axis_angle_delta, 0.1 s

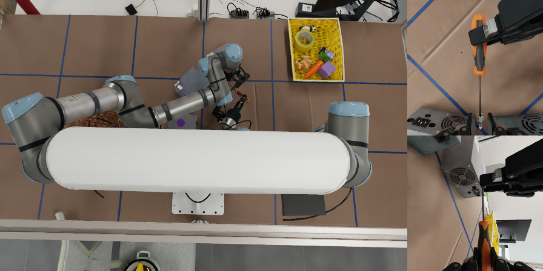R 448 -224 112, 84 -46 -29, 21 -21 95, 24. L 536 -136 124, 2 2 -100, -70 71 0, 27. Camera -147 -9 1627, 25 -1 -97, 1 -100 1

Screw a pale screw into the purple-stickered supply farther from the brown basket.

right position: 0.3 -0.3 -0.3; rotation: 0.45 0.25 -0.86 1.2; gripper: 0.0
left position: 2.6 1.8 0.1; rotation: -0.64 -0.71 -0.30 2.6; gripper: 2.5
